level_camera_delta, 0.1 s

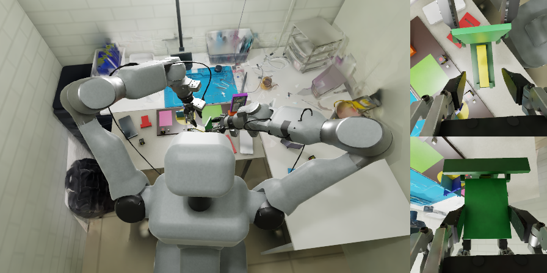R 29 927 590, -65 69 31, -43 -1 -90, 60. L -22 925 615, 28 95 -14, -43 0 -90, 51. Camera 1140, 1 87 50, 100 -1 0

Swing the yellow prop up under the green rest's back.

R500498502500500501459 L500500500500500500499
